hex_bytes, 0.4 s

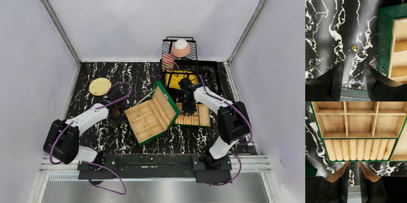R 188 883 431, 1 99 13, 100 0 -8, 17. L -205 899 378, -4 97 23, 96 -3 29, 37. Camera 955, -1 86 51, 100 1 0

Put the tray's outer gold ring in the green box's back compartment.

7E27DF87B7D4782820CD57DD7FC8748387887E491F
